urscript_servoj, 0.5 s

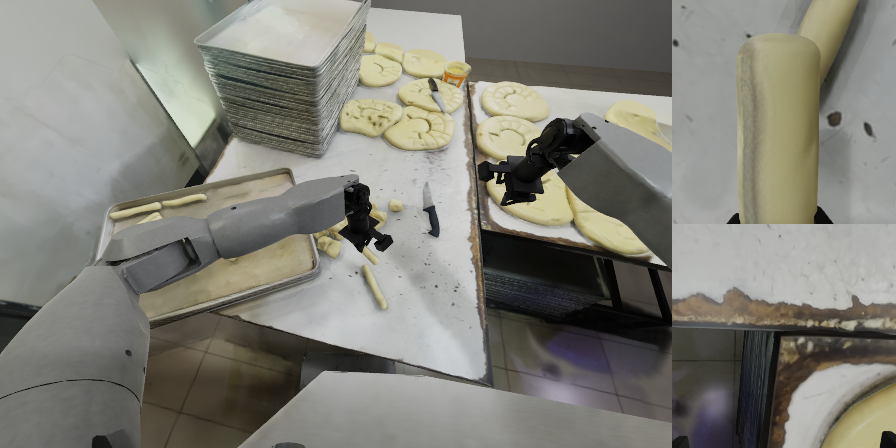R joints -41 -63 45 101 25 -35 87, 572 -377 251, 13 -5 -99, 99 -9 13, 66. L joints 53 34 -79 -96 -11 15 80, 458 -2 108, -25 -19 -95, -72 70 5, 24. Torso joints -68. Base. Head 2 60. Camera 156 65 765, 50 2 -87, 4 -100 0
servoj([-0.7131, -1.1016, 0.7940, 1.7680, 0.4357, -0.6023, 1.5163]) # right
rq_move(69) # right
servoj([0.9207, 0.5889, -1.3839, -1.6737, -0.2002, 0.2561, 1.3920]) # left
rq_move(188) # left
set_torso([-0.068])
set_base([0.000, 0.000, 0.0000])
set_head([0.0429, 1.0539])

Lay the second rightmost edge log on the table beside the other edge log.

rq_move(67) # right
servoj([0.9217, 0.4809, -1.4213, -1.6027, -0.2013, 0.1308, 1.4057]) # left
rq_move(201) # left
set_head([0.0404, 1.0545])
